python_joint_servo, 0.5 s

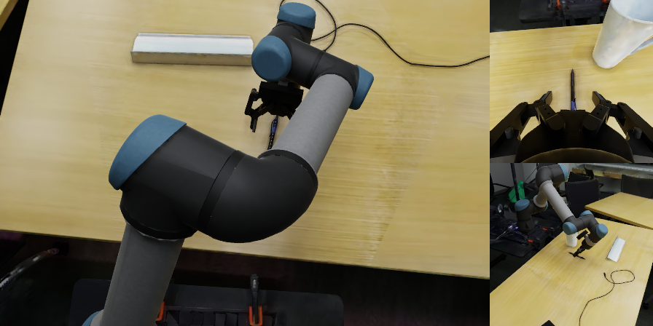R joints -205 -46 80 -89 -98 168, 551 -146 38, -57 11 -81, 18 98 0, 85. Camera 150 -98 1150, 28 1 -96, 4 -100 0
arm.servo_j([-3.575, -0.805, 1.399, -1.554, -1.716, 2.937])
arm.gripper.move(0.085)

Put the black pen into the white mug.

arm.servo_j([-3.572, -0.798, 1.392, -1.546, -1.718, 2.941])
arm.gripper.move(0.081)
